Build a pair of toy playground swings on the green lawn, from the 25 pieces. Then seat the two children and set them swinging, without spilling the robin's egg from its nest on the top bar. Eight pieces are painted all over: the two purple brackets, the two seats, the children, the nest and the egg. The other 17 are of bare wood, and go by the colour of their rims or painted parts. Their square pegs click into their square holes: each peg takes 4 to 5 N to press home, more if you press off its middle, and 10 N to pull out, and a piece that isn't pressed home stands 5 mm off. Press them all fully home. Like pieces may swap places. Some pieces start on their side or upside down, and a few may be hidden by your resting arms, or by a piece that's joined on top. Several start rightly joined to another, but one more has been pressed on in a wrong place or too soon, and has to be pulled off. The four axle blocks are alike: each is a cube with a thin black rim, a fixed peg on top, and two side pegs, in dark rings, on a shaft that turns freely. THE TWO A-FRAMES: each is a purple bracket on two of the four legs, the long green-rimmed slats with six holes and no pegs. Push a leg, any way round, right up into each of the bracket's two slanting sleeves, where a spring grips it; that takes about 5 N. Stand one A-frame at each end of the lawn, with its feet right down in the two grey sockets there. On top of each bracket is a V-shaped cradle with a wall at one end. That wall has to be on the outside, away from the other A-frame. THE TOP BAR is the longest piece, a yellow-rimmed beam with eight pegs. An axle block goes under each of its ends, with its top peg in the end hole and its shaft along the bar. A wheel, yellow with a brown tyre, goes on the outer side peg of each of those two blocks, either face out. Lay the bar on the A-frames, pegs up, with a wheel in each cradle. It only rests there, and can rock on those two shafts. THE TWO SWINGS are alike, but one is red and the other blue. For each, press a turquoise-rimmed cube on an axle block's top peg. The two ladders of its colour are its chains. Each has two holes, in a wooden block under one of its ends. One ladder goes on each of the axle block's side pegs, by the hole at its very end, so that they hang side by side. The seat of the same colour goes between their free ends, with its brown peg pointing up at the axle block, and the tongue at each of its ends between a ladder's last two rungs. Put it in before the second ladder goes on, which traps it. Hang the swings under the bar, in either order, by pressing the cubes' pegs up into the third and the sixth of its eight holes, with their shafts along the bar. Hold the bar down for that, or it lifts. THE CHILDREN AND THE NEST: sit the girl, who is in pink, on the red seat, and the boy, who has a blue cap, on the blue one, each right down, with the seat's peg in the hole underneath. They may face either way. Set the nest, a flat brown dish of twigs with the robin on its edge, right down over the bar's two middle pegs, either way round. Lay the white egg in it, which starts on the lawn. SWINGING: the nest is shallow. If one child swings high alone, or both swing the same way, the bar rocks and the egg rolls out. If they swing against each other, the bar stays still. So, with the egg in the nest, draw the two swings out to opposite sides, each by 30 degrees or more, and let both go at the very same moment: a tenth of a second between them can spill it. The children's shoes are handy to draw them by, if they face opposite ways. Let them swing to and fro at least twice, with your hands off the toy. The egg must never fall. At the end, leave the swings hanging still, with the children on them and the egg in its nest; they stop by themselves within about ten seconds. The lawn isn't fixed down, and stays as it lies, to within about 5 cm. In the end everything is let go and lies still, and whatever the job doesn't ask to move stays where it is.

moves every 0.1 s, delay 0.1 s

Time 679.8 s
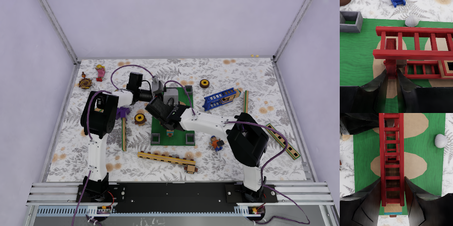C560 R497716370502570572600498500032 L494729395596529502502500400011

R497507498499499500490 L498501498499498503490
R494507496498498501490 L498501498499498503490
R493507496 L498501498500498503490
R496508496498498500490 L498501499500498503490
R498509495497498500490 L498501499500498503490
R500509497497499499490 L498501498499498503490
R502509499 L498501498499498503490
R502508500498500499490 L498501498500498503490
R501507500 L498501499500498503490
R499505499499499500490 L499501499500498503490
R499505499 L498501498500498503490
R499505499 L498501498500498503490
R499505499 L498501498499498503490
R499505499 L498501498499498503490
R499505499 L498501498499498503490
R499505499 L498501498500498503490
R499504499 L499501499500498503490
R499504499 L499501499500498503490
R499504499 L498501498500498503490
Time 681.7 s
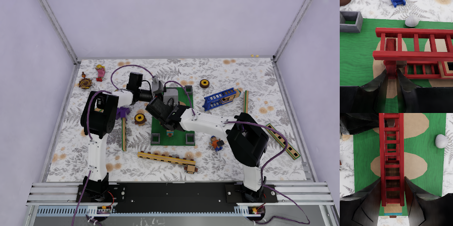C560 R497717370501570572600498500032 L494729395596529502502500400011

R499504498 L498501498499498503490
R499504499 L498501498499498503490
R499504499 L498501498499498503490
R499504499 L499501498500498503490
R499504499 L499501499500498503490
R499504499 L498501499500498503490
R499503499 L498501498499498503490
R500503499 L498501498499498503490
R501503499 L498501498500498503490
R501503499 L498501499500498503490
R501503499 L498501498500498503490
R501503499 L498501498500498503490
R501503499 L498501498499498503490
R501503499 L498501498499498503490
R501503499 L498501498499498503490
R501502499 L498501499500498503490
R503510497497500499490 L498498499500498503490
R505517496495500498490 L497495499500498503490
R506520495494500497490 L494494500500498503490
R507522493493500496490 L493492501500498503490
